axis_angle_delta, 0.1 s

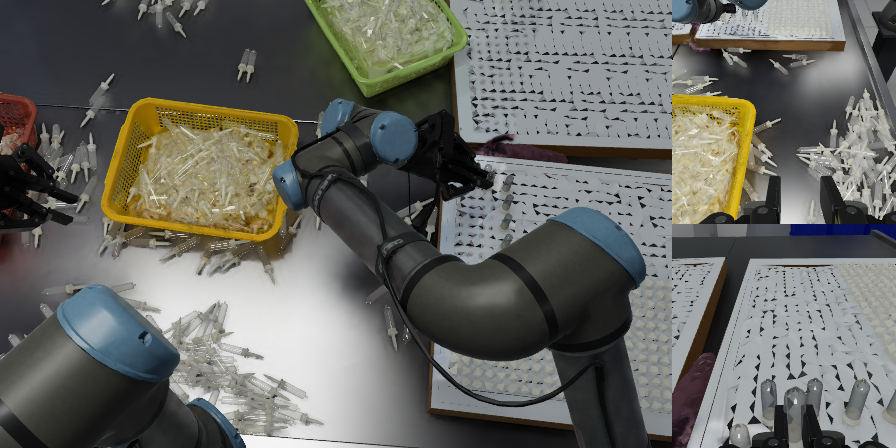R 634 -222 106, -3 -88 -48, -100 3 0, 12. L 420 422 319, 0 -72 -69, -100 0 1, 29. Camera -24 -5 1273, 43 3 -90, 8 -100 0

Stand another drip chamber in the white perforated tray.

right position: -0.1 0.0 -0.8; rotation: -0.51 0.59 0.63 0.1; gripper: 0.0
left position: 0.0 0.0 0.0; rotation: -0.99 -0.11 0.08 0.1; gripper: 3.0
